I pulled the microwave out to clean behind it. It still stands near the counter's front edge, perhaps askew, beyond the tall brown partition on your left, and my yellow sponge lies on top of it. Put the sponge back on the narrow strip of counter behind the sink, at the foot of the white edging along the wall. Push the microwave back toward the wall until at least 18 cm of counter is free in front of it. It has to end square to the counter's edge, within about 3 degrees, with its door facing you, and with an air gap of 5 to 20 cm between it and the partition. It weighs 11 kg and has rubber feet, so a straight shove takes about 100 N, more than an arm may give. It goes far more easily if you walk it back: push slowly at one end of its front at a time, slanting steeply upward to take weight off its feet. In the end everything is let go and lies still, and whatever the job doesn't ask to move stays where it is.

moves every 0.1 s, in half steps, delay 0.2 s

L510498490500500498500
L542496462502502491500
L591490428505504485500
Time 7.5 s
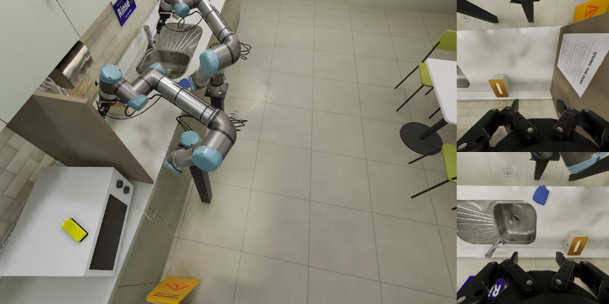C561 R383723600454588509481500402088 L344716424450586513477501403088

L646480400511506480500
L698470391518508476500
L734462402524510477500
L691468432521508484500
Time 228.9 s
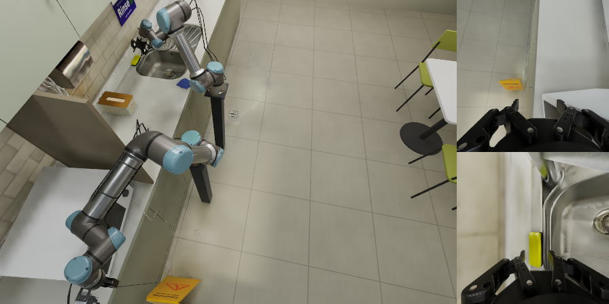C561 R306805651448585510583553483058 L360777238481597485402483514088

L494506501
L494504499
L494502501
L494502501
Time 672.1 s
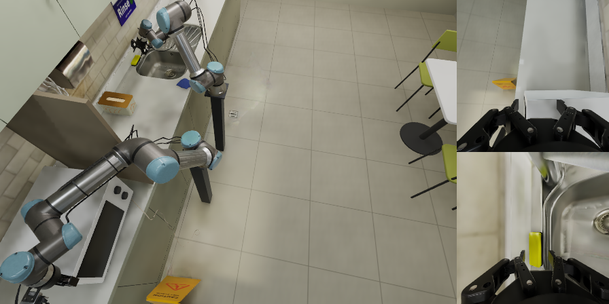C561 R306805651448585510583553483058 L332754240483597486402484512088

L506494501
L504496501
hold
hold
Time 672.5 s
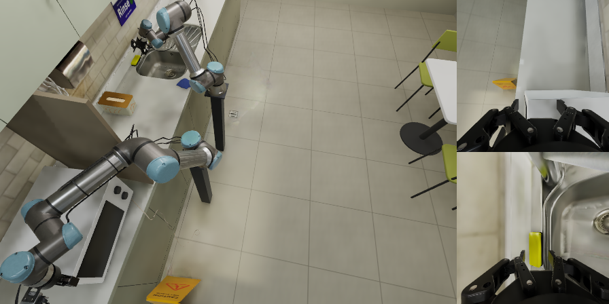C561 R306805651448585510583553483058 L333753240483597486402484512088

hold
L500504500503500504500
L500512502506500513500
L504518501515502528500
L509520502520504545500
L515514505527504560500
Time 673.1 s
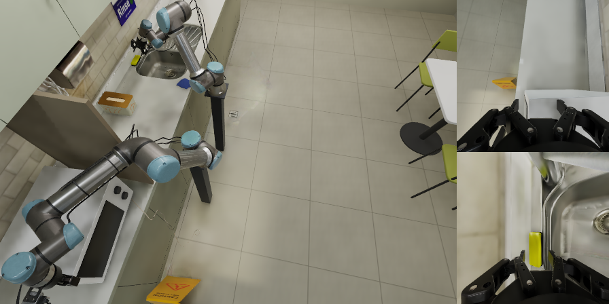C561 R306805651448585510583553483058 L334754240481597487402482512088

L524504508527506572500
L530488509527506578500
L536474510522508577500
L538466509519506570500
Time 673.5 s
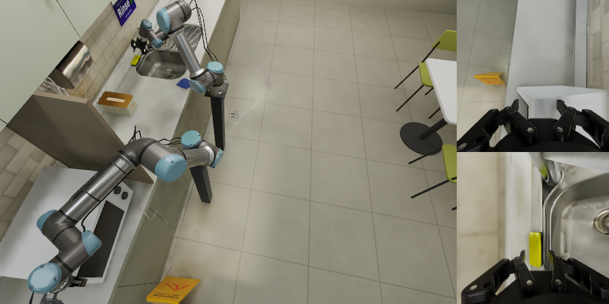C561 R306805651448585510583553483058 L335756241459591498409460510088

L534468508512506555500
L525474506508504535500
L517484503504502522500
L509490502502502510500
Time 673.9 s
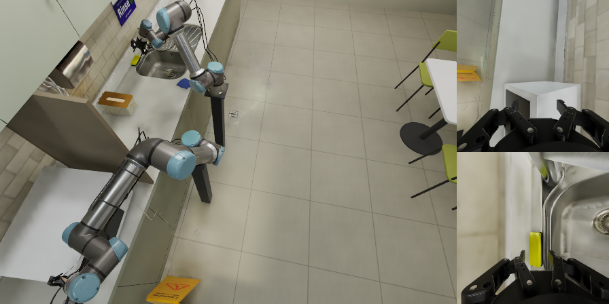C561 R306805651448585510583553483058 L339753242435575506425434508088

L504496501
hold
hold
hold
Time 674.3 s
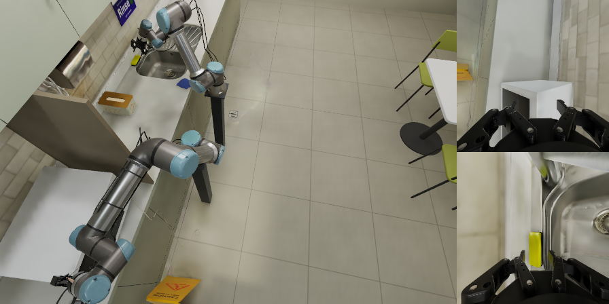C561 R306805651448585510583553483058 L341751242430571508429429507088

L496502499500500500487
L494506499500500500487
L492508499500500500487
L490510500
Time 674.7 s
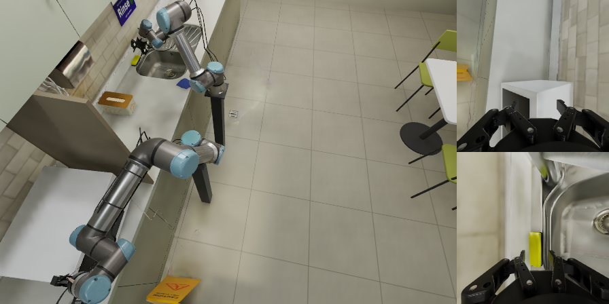C561 R306805651448585510583553483058 L341751242430571508430429507088

L488512500500500500486
L488514502500500500489
L488514502500500500489
L490514502500500500477
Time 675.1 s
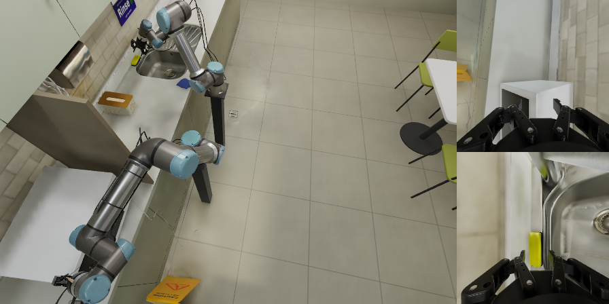C561 R306805651448585510583553483058 L340751242430571508430429508075

L490514500500500500487
L492514499502500500489
L492514499502500498488
L492514499
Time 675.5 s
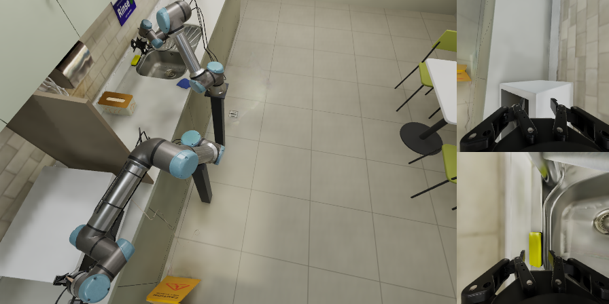C561 R306805651448585510583553483058 L339752243429570507430429508063

L492512499
L492510499500500500488
L492510499500500500488
L492510499500500500488
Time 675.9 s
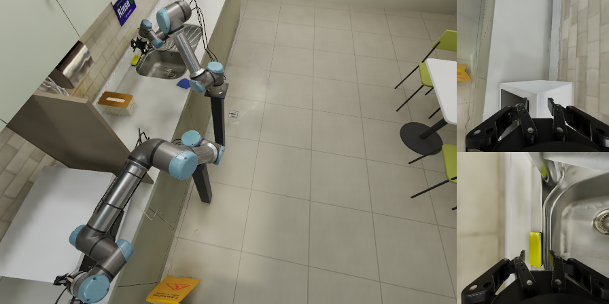C561 R306805651448585510583553483058 L339753243430571508430429508052

L492512499
L492512501
L492512501
L494510501
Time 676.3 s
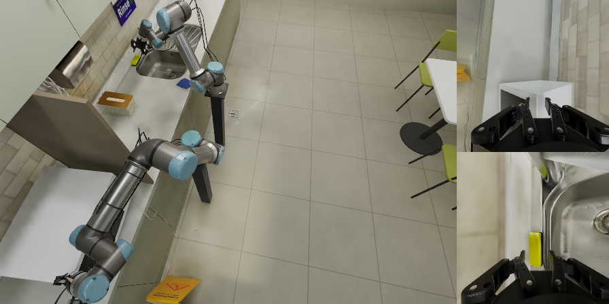C561 R306805651448585510583553483058 L338754243429571508430429508040

L494508501
L496508499
L496508499
L498506498
L498504498
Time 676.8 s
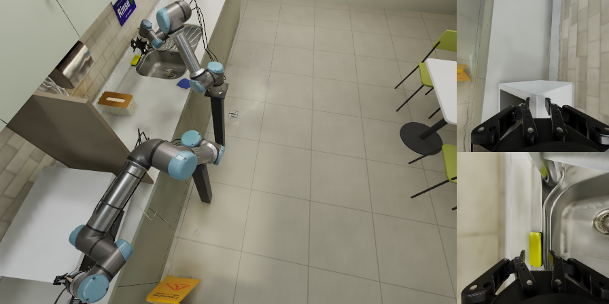C561 R306805651448585510583553483058 L337754243429570508430429508040

hold
hold
hold
hold
